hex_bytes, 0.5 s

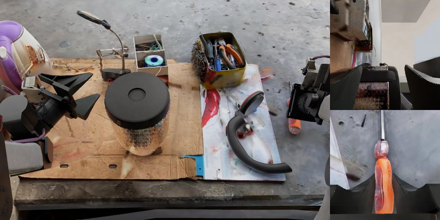R 402 686 479, 13 75 64, 98 1 -21, 30. L -199 526 453, 47 -1 88, -2 -100 0, 79. Camera 705, -1 81 58, 100 1 0

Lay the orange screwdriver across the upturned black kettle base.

9167075C88697437A7FFF80080080080080080019A
